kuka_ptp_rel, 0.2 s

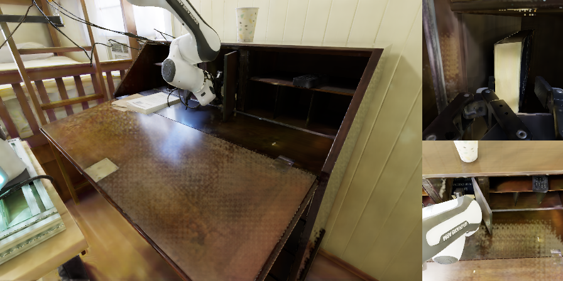R joints -4 43 -5 -97 162 150 -73, 790 -103 40, 92 1 -40, 40 1 92, 52. Camera 71 -670 285, 64 60 -47, 68 -73 -1

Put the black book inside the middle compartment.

PTP_REL {A1 -0.03, A2 0.03, A3 0.00, A4 0.07, A5 -0.07, A6 0.05, A7 0.06}
GRIP(51.7)
